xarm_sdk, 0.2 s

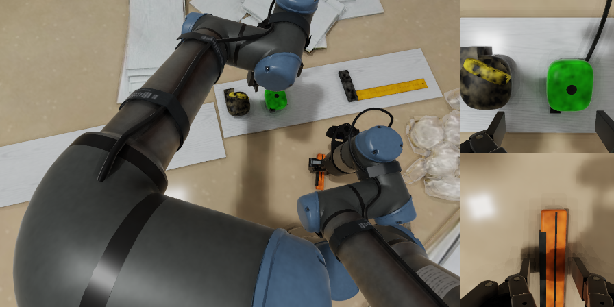R 245 -302 17, 0 0 -100, -23 -97 0, 44. L 502 -149 128, 0 0 -100, 11 -99 0, 87. Camera 146 8 761, 24 -2 -97, -10 -100 0
right.set_servo_cartesian([245.3, -301.6, 17.2, -179.9, 0.1, -13.6])
right.set_gripper_position(426)
left.set_servo_cartesian([502.1, -149.3, 128.4, 180.0, 0.0, 6.6])
left.set_gripper_position(843)

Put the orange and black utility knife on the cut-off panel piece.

right.set_servo_cartesian([244.4, -301.7, 13.7, -180.1, 0.0, -13.6])
right.set_gripper_position(386)
left.set_servo_cartesian([487.5, -83.0, 150.2, 179.9, -0.1, 6.5])
left.set_gripper_position(850)
